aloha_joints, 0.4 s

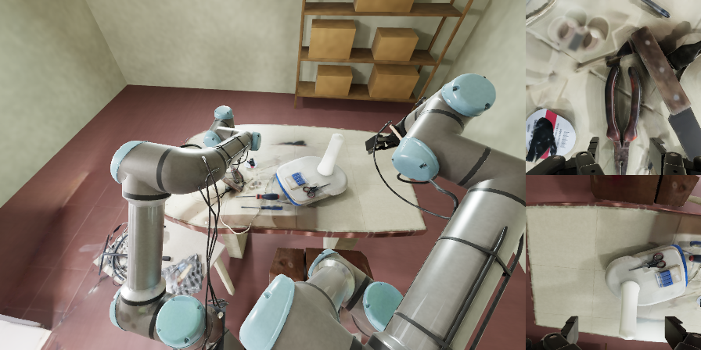R joints 44 -127 109 -94 -71 -41, 371 -334 442, 48 -2 -88, 2 100 -1, 88. L joints 72 -51 79 -118 -90 -43, 717 178 62, -1 0 -100, -42 91 1, 55. Camera -126 39 940, 65 -1 -76, -5 -100 -3
[1.260, -0.897, 1.383, -2.054, -1.571, -0.746, 0.62, 0.774, -2.219, 1.910, -1.647, -1.238, -0.710, 1.00]

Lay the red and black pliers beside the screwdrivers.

[1.254, -0.848, 1.438, -2.158, -1.571, -0.751, 0.62, 0.774, -2.219, 1.910, -1.647, -1.238, -0.710, 1.00]
